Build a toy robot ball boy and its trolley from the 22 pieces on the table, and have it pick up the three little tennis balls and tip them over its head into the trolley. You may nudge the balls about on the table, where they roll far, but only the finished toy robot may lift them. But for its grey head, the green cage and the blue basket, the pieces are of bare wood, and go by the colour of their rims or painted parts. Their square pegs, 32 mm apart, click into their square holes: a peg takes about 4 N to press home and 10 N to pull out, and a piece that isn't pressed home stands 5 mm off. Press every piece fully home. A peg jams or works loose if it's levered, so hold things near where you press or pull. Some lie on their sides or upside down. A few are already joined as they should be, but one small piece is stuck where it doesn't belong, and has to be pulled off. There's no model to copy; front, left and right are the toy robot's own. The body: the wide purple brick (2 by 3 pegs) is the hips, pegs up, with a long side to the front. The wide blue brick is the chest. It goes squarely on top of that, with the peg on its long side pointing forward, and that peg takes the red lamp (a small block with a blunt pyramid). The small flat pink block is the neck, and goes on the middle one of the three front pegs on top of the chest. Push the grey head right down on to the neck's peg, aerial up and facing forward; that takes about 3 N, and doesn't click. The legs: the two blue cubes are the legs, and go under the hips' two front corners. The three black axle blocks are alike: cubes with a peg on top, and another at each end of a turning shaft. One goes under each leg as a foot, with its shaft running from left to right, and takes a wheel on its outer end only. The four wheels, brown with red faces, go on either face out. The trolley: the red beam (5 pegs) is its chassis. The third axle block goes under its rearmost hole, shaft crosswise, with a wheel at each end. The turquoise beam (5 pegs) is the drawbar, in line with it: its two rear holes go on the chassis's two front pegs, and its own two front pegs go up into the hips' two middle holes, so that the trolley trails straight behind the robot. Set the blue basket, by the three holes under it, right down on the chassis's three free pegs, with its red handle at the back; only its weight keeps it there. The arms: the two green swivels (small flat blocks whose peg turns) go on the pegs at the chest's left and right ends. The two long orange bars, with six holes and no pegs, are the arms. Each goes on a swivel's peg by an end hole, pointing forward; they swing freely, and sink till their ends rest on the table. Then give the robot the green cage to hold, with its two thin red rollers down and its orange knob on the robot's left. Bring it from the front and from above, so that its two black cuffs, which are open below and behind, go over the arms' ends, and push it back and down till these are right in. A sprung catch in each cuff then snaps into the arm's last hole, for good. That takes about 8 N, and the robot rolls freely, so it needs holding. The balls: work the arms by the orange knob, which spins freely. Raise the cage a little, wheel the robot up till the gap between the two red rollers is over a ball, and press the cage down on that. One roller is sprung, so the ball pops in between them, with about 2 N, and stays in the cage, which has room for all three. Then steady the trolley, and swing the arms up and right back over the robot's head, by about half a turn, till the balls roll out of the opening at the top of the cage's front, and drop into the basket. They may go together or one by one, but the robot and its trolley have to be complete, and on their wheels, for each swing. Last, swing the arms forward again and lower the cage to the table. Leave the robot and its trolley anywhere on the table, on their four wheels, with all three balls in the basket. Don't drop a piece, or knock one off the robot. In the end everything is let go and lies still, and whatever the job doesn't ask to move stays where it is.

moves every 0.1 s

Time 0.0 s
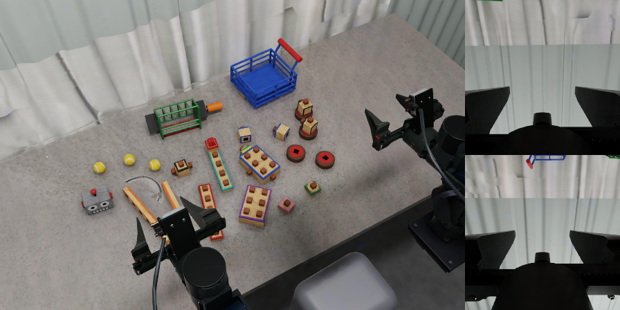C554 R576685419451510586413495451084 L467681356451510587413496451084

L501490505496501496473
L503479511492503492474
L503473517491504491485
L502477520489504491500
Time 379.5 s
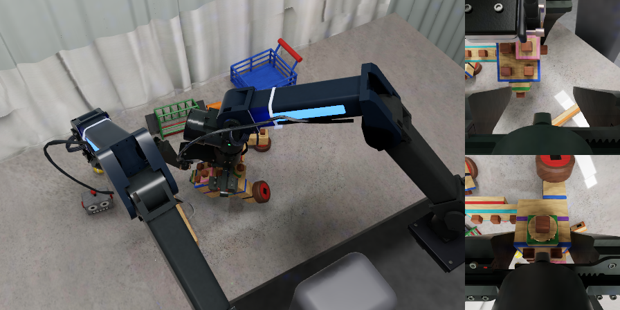C554 R495716394490599514485512402063 L472713393579561505492518402079

R502501501 L513501517498500498500
L511501513498499498500
L509502509498499498500
L507503507
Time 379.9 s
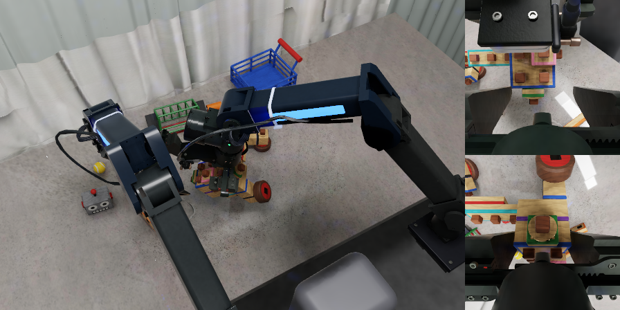C554 R495716394490599514485512402063 L476713397580560503490518402079

L508503506
L507503506
L506503507
L506504507
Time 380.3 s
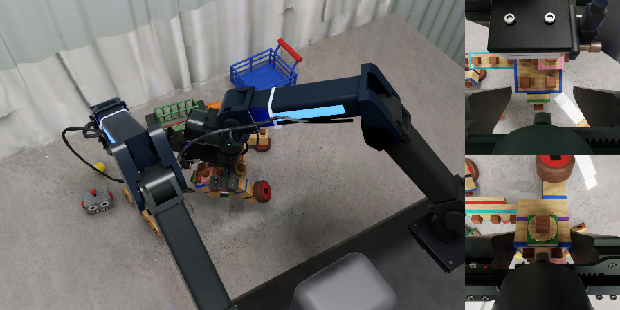C554 R495716394490599514485512402063 L478714399580560503490517402079

L506503506
L503502504
L501502503
L500502502
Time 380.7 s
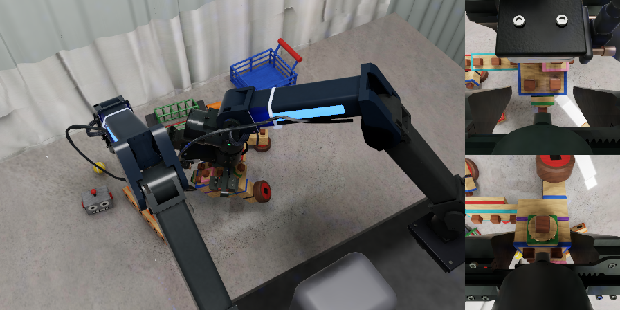C554 R495716394490599514485512402063 L479714400580560503490517402079

L500502501
hold
L501502501
hold
hold
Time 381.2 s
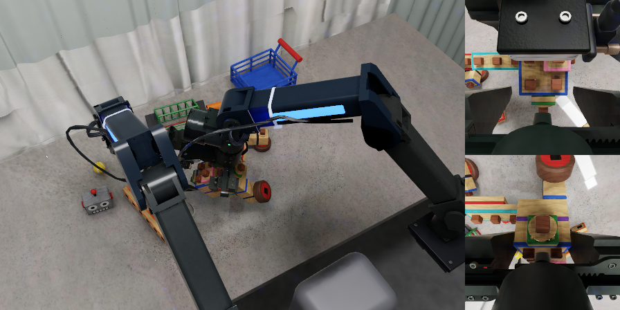C554 R495716394490599514485512402063 L479714401580559503491517402079

hold
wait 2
L506506499
L513511499
L517512501
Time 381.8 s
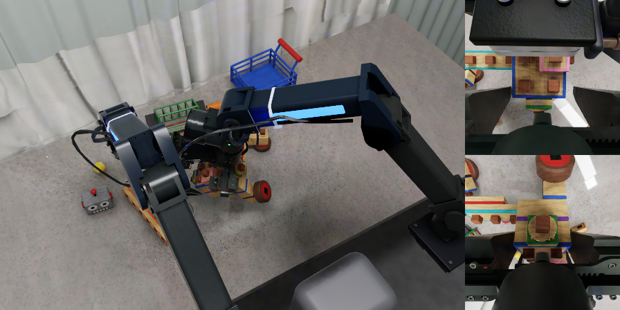C554 R495716394490599514485512402063 L483718400581559502492515402079

L516509503
L510505503
L507504502
L507503502
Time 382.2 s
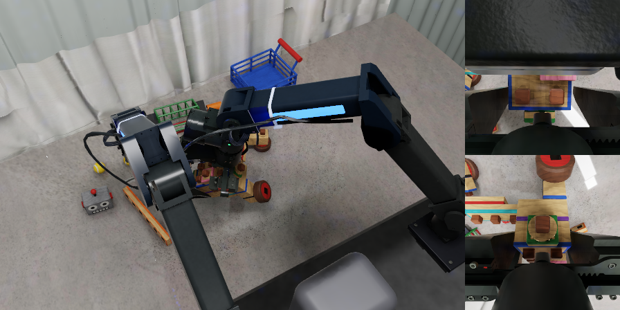C554 R495716394490599514485512402063 L487721400581559503492516402079

L508504502
L507503502
L506502502
L506501502
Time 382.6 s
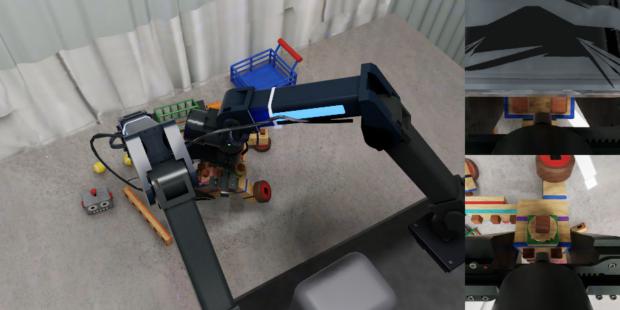C554 R495716394490599514485512402063 L489723400581559503492516402079

L506502502
L505501502
L503499502
L501498501
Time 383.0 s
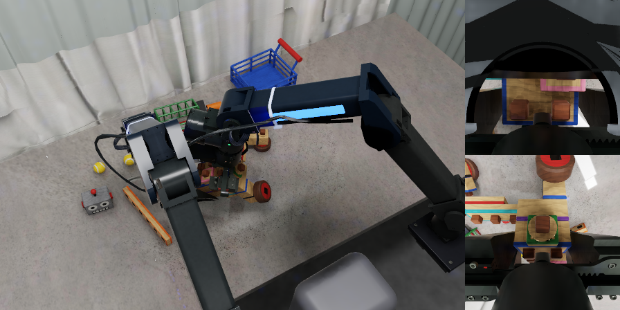C554 R495716394490599514485512402063 L491725400581559503492516402079

L500497501501501500460
L500497501501501500460
L500497501501501500460
L501498500500501500460
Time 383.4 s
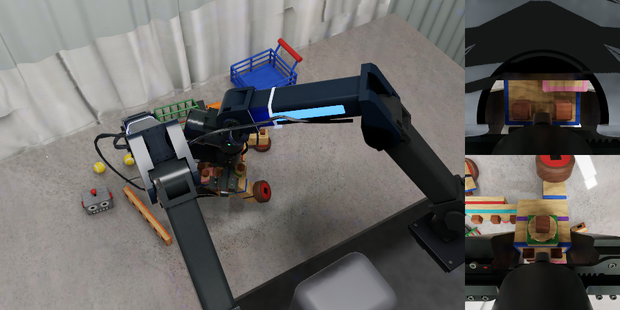C554 R495716394490599514485512402063 L490724401581559503492517402063

L501498499500501500460
L501499499500501500460
hold
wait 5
R501500500500500500516
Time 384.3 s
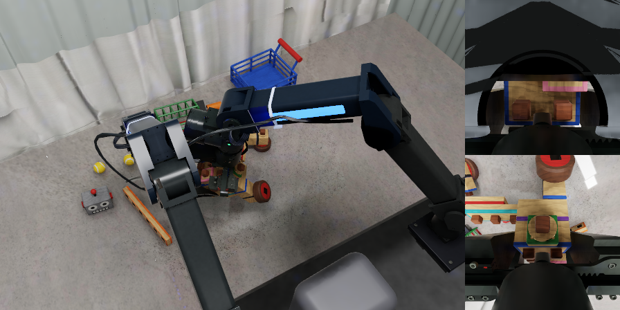C554 R495716394490599514485512402064 L491724401580559503491516402063

R501500500500500500516
R500500500500500500513
R499500498 L500497504502497498490
R499500497 L500497504502497498490
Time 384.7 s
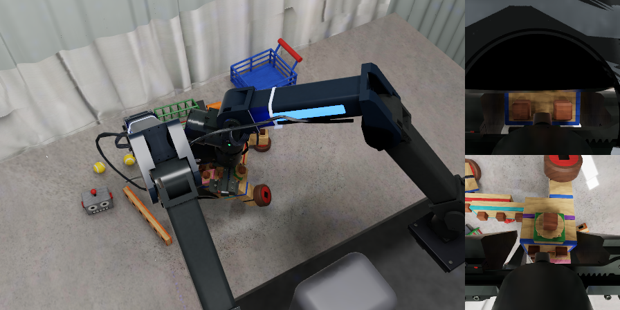C554 R495716395491598515485514402078 L491725399580560500489515402063

R499500498 L500497505501497498490
R499500498 L500496505
R501487496 L500496504
R502473494 L500498502
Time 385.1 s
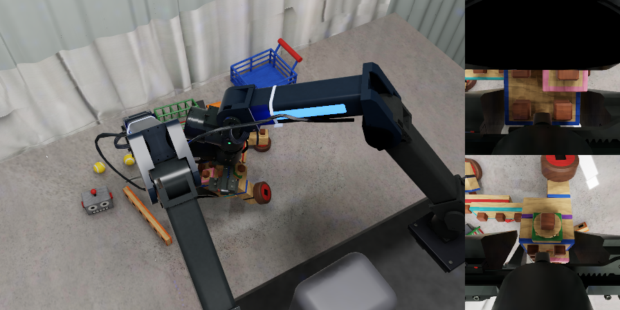C554 R495713395490598515485513402078 L491724400580560502491516402063

R504463493499502501500
R505463493498503502500
R506477495498503501500
R504479499497506503500 L498500502
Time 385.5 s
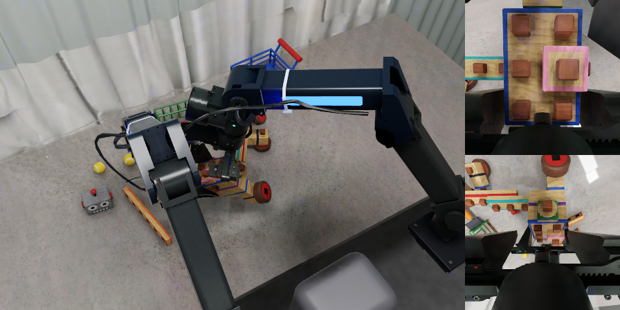C554 R496700394486598515481512403078 L491724400580559503491516402063

R503476502496510506500 L495500504
R501471507496514510500 L486502510
R500472509495516513500 L479506514
R499475510495517513470 L477504509
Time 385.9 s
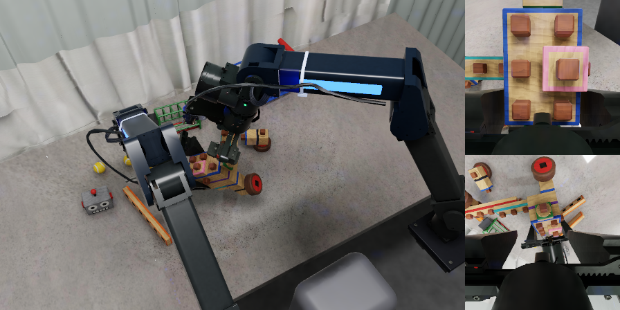C554 R496689397476596514464505407072 L484724406580559505493518402063

R499476510494516514470 L478501501
R500477509494516513483 L482490486498503500490
R500478510493516513500 L483483475498503501490
R500487510492515510500 L488477467498503501490
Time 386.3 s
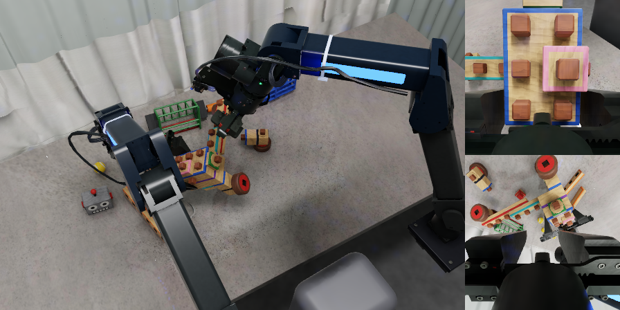C554 R495681401463592514446491416048 L477720402581558505493518402063

R500495509492514507500 L492475467499503501490
R500500506493512505500 L495481471499503501490
R501504508492514505500 L497488477498503501490
R501506511490516505500 L498492480498503501490
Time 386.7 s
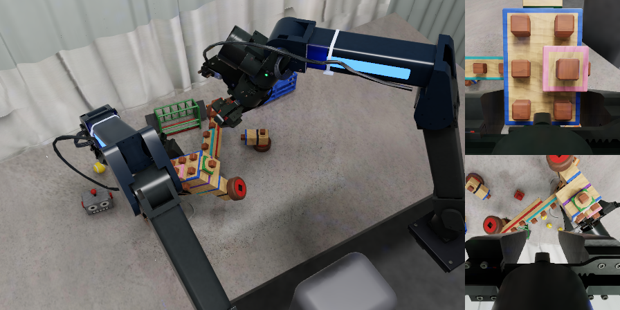C554 R495680405460591512433480428048 L476712394581558505493518402063

R502509514488518505500 L499497486498503501490
R502510513488518504500 L500500491498503502490
R502510512488518504500 L500502494498503502490
R502511512488518504500 L500502495498502502490
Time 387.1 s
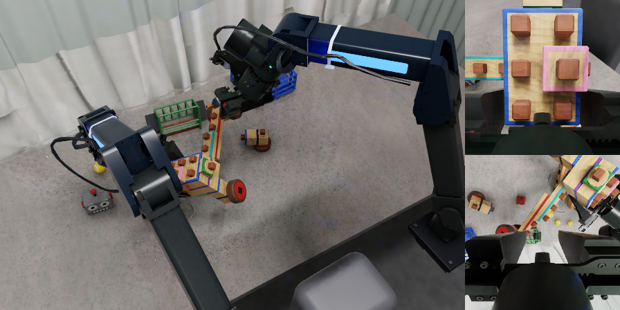C554 R496683411458590509420468449048 L476711392581558505493518402063

R503512512488518504500 L500502495498502501490
R504512512488518504500 L500502495498502501490
R504511512488518504500 L500501496
R504510512487518504500 L501501497
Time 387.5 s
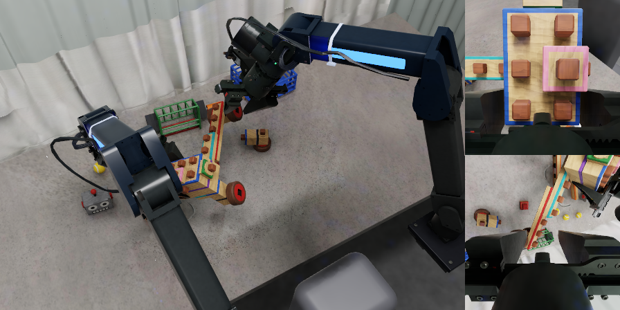C554 R498686416455589505413458474048 L475711392581559503492517402063

R504509513487518504500 L501500498
R505510513487518503500
R505511512488518503500
R506511511488518503500
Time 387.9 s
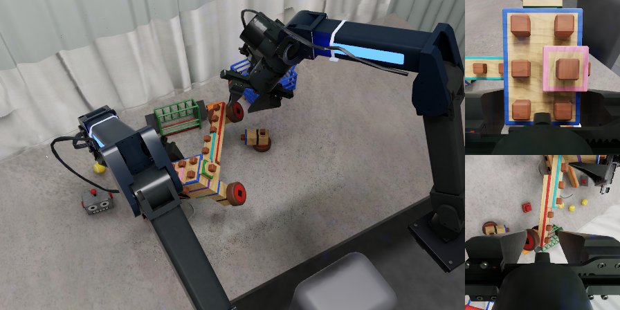C554 R499689422453588503412453501048 L476711391581559503491517402063

R506510511487518503500
R506509512487518503500
R506510512487518503500
R507511511487517503500
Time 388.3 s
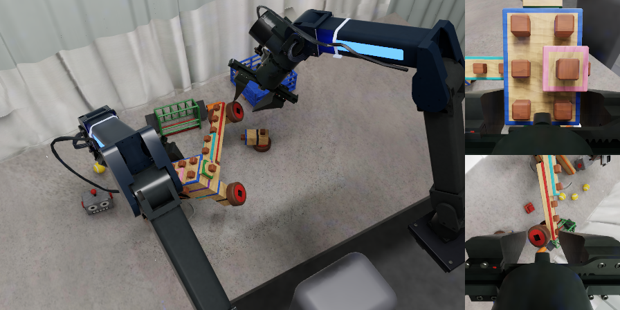C554 R502691428450586500417452528048 L476711391581559503491517402063

R508511511487517503500
R508511511487518503500
R508510511487518503500
R508510511487517503500
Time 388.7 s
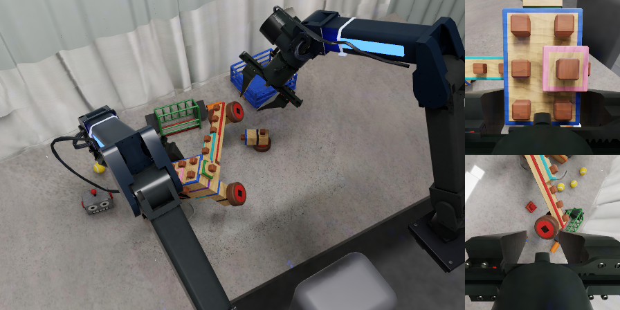C554 R505694434446584499428455553048 L476711391581559503491517402063

R508509511486517503500
R509510510486517503500
R509510509486517503500
R509510509486517503500
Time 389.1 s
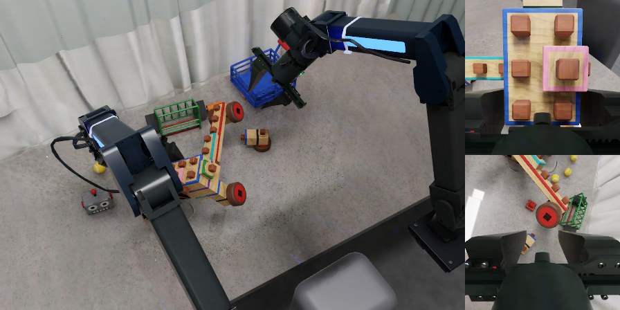C554 R509696439443582498444463574048 L476711391581559503491517402063

R510509509486517503500
R511510509485517503500
R510515510485517503500
R509519510486517504500
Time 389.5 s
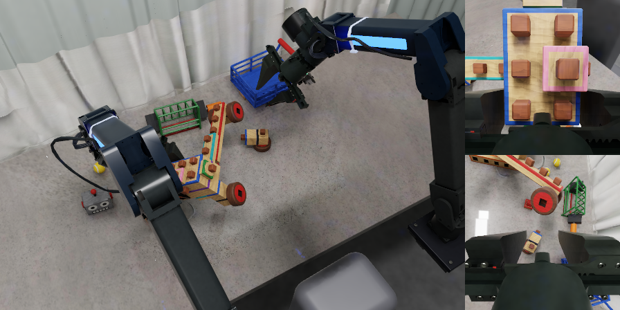C554 R513700445439579497463475590048 L476711391581559503491517402063

R508528510487516504500
R507533510488515504500
R505529508490511503500
R506529506491510504500
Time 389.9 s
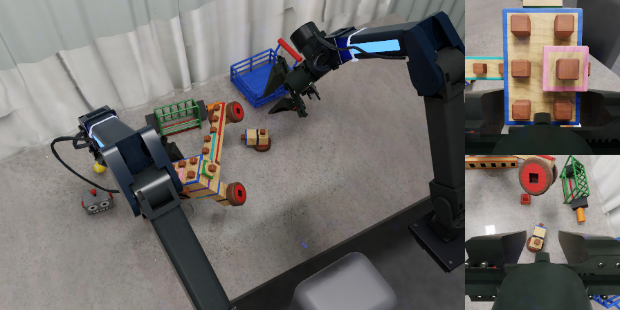C554 R517711449435576498480486597048 L476711391581559503491517402063

R507532504491510504500
R508536504491511504500
R507533502491510504500
R505528501492508504500
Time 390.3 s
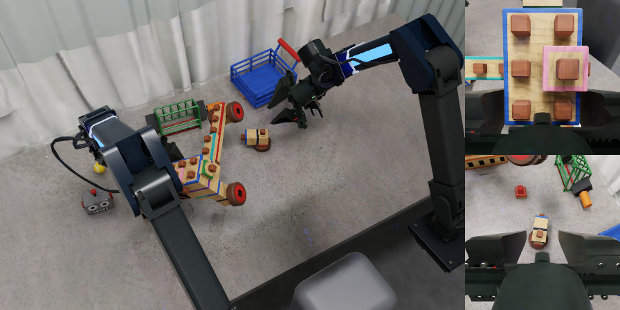C554 R520724452432573499494495600048 L476711391581559503491517402063

R505524500493507503500
R504520499495506502500
R502512498496504502500
R499510497497502501500
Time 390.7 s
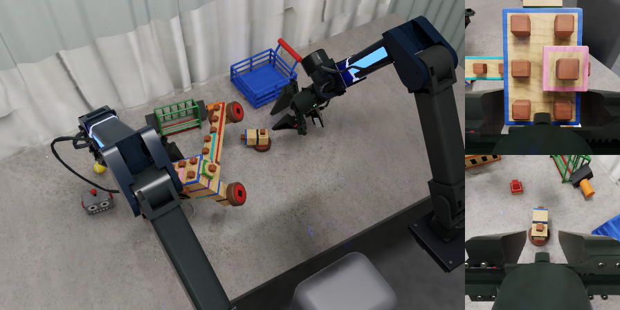C554 R522730452430571501500499600048 L476711391581559503491517402063

R498511497497502501500
R498513496496502501500
R497512495496501500500
R497511495497501500500
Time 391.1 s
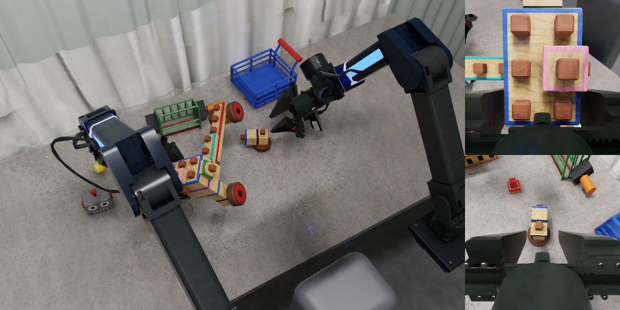C554 R521733453430571501502501600048 L476711391581559503491517402063

R497510495497501501500
R498511495497501501500
R499509495497501500500
R499506495
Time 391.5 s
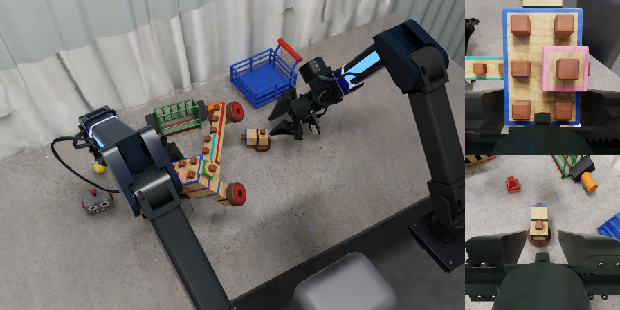C554 R521735453429570502504502600048 L476711391581559503491517402063

R499504495
R500504495
R500504495
R500504495
R500503496
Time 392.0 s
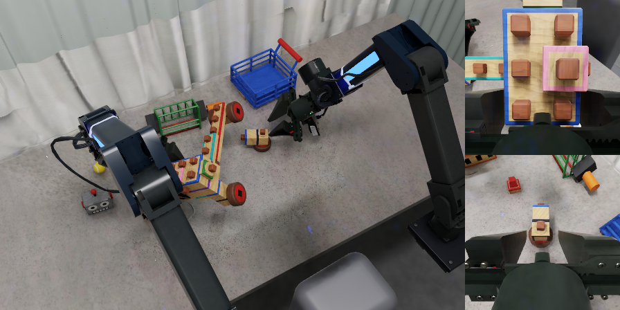C554 R520736452429570501504503600048 L476711391581559503491517402063

R500502498
hold
hold
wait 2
R496504499
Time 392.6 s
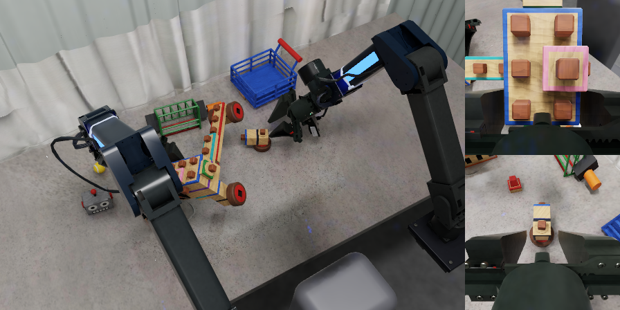C554 R520736452429571500504504600048 L476711391581559503491517402063

R492508499
R489510499
R490509502
R494506503
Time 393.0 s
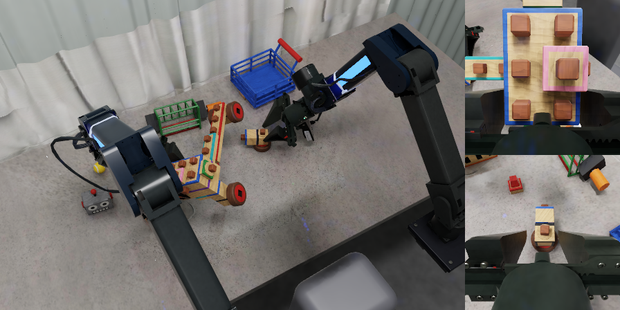C554 R517740450429571499503505600048 L476711391581559503491517402063

R495505503
R495505503
R494506502
R496505502
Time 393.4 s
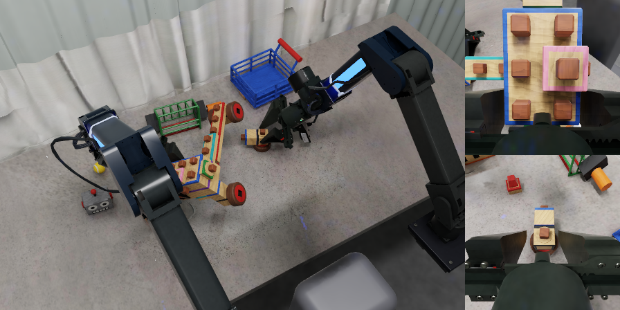C554 R515742451429571499503505600048 L476711391581559503491517402063

R495505502
R495505503
R496504503
R499502503
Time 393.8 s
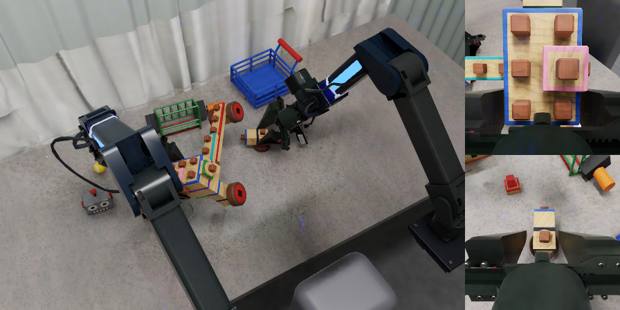C554 R513743451429571499503505600048 L476711391581559503491517402063

R500501502
R500501502501501500460
R500500502501501500460
R501501502501501500467
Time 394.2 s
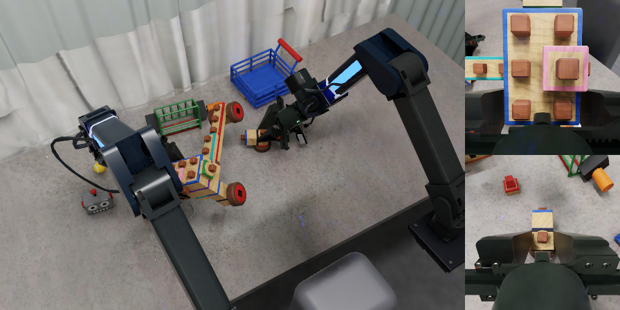C554 R513743451429570500504504600031 L476711391581559503491517402063

R501501501501501500470
R501501501500500499470
R501501501500500499470
hold
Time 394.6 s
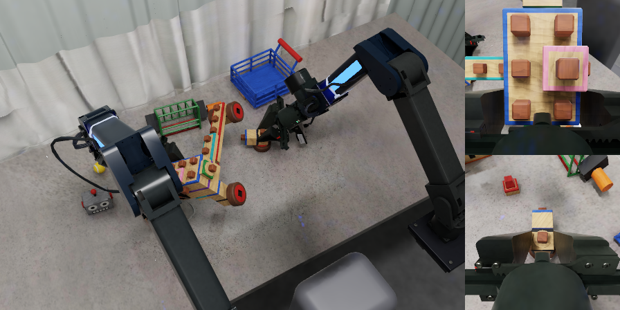C554 R513743451429570500504504600031 L476711391581559503491517402063

hold
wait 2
R500489499500500501490 L504492509501497500490
R500477498 L508483517502494500490
R497470497501498506490 L512475525503492500490
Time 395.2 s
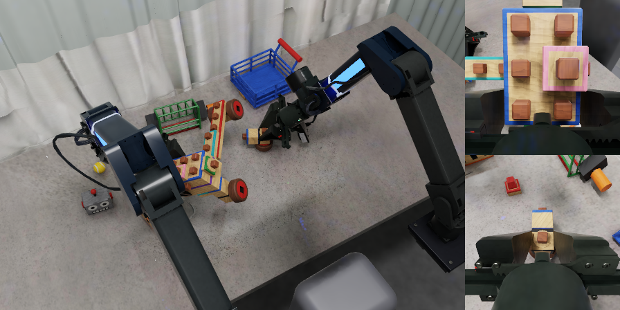C554 R514740451429571501505504600031 L477709394580560504494516401063

R494468496502497511490 L515472529504490498490
R493472490501495515490 L517475528504489497490
R492473488502494518490 L517478528504489497490
R492472485503493521490 L518481529505490496490
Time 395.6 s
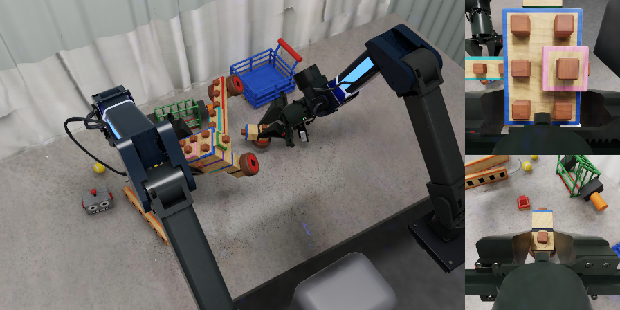C554 R513732446419559498499503600031 L483701402580559515505518402063

R494471483503492522490 L520482531506490494490
R497468480504491522490 L521484530506490492490
R499466478505490521490 L522483530506491492490
R502466475505489521490 L522484529506492491490
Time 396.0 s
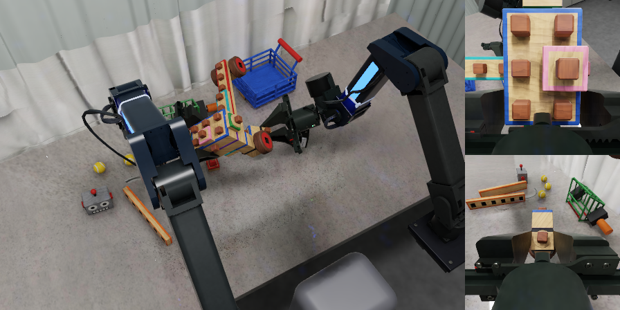C554 R514724438408539491490498599031 L490697410581553524516519403063

R505466473506488520490 L523485528507493490490
R506468473506488518490 L521488525507494490490
R505471477505490515490 L517491521507496491490
R504476482504492511490 L513491517507497493490
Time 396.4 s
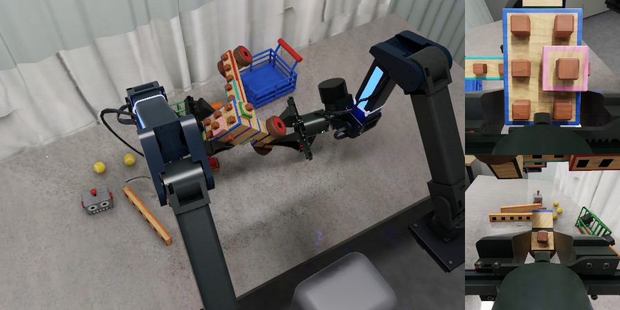C554 R517716429404522482480491597031 L497697416584545529523519405063

R501479486503494508490 L512493515507497493490
R499480488503495506490 L512493515507498493490
R498482489502495505490 L511493515507499493490
R498485491502495505490 L508491512507499494490
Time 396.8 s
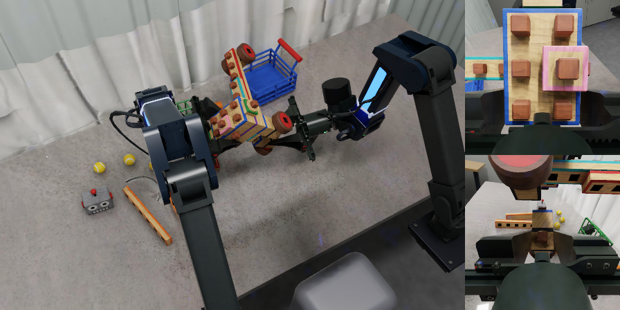C554 R517712425404518479477487596031 L500697418586541532526518405063

R498487493501497504490 L508494510506499495490
R497487494501497503490 L508495510506500495490
R496486494501497502490 L509493511507500495490
R495487495501498502490 L509493510507500494490
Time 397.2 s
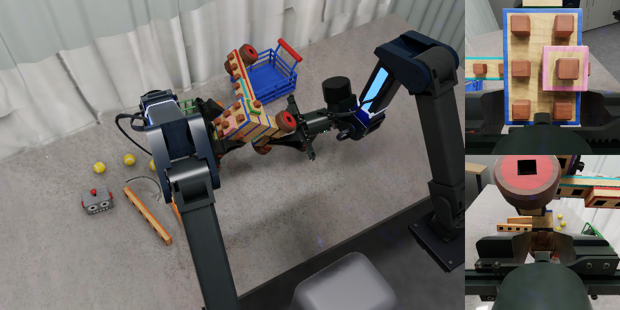C554 R517709424404517478475487596031 L502699419586539532527517405063

R496489495 L508495510507500494490
R497492497 L505492509507500495490
R498492498 L504491508507500496490
R499493498 L502490507506500497490
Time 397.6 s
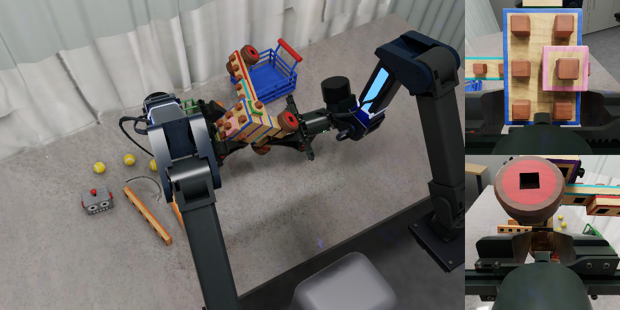C554 R516709423404517478476487596031 L504700420587537533528517406063

R499493498 L502490507507500497490
R499493499501498502490 L502489507507500497490
R499493499501498502490 L502489508507501497490
R499494498 L502489506506501497490
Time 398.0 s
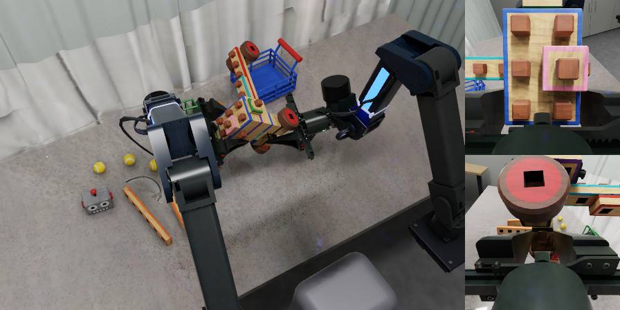C554 R516708423404516477475486596031 L504698421588534534529520406063

R500497498 L502493503504501498490
R500498499
hold
hold
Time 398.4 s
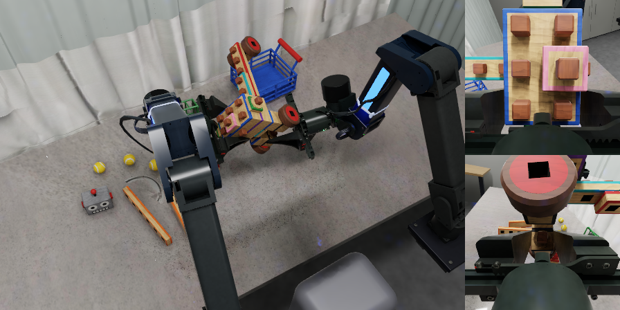C554 R516707423404515476474486596031 L504697421588532534528522407063

hold
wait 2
R499500498
R498499496498501500490
R497498496
